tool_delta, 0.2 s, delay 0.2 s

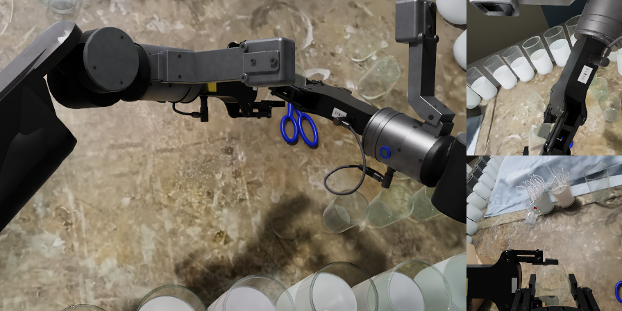R 205 649 367, -56 55 62, 82 50 30, 45. L 189 662 372, 81 50 30, 10 38 -92, 46. Camera 864, 19 91 37, 98 -21 0

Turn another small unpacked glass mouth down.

R500500500500500500455 L500500500500500500525
